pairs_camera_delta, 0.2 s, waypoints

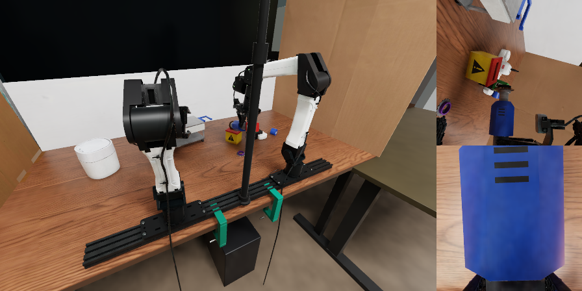R 129 -99 854, -11 85 51, 91 -12 39, 34. L -131 -101 784, 39 -10 91, 2 -99 -12, 80. Camera 528, 0 -86 -51

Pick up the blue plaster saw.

R: position x=-81 y=-17 z=-28 rotation rx=-4.6 ry=-22.1 rz=-4.0 grip=-13 | L: position x=+38 y=-1 z=+4 rotation rx=-2.6 ry=+6.0 rz=-5.5 grip=+1
